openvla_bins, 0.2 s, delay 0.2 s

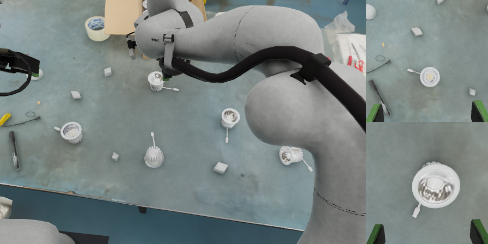R -73 -186 944, -8 47 88, -27 -86 44, 86. L -359 -111 566, -2 4 100, 100 9 2, 85. Camera 848, 7 -49 -87

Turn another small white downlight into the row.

124 126 129 128 125 125 254 128 128 128 128 128 128 255
